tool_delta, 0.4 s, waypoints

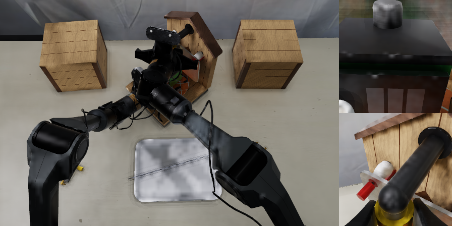R 2 620 510, 21 45 87, 97 0 -23, 28. L -12 760 493, 72 22 66, 67 0 -74, 82. Camera 852, -1 89 45, 100 1 0

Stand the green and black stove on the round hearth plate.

R500500500500500500492 L515497456501504501501
